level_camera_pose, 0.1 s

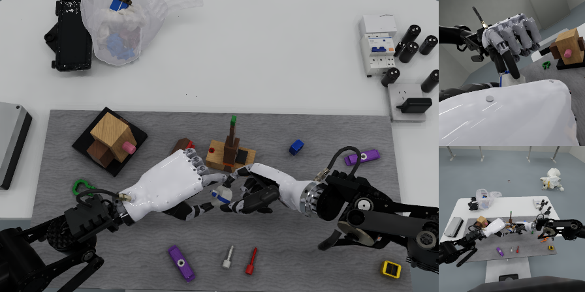R 7 762 196, -99 8 -7, -2 55 84, 37, tips -56 110 186, -62 171 204, -63 120 151, -83 124 141, -103 129 132. L -2 759 200, 81 57 -16, 55 -64 53, 45, tips 36 107 188, 38 186 198, 43 127 147, 64 131 139, 85 135 132. Camera 977, 0 93 36, 100 0 0
R502690299401508493498555584037t500500500i500500500m500500500r500500500l500500500 L500690300581557484555436553045t500500500i500500500m500500500r500500500l500500500

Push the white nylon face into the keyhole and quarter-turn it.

R502690299401508493498555584000 L499690300581557484556436553051t500501500i500499500
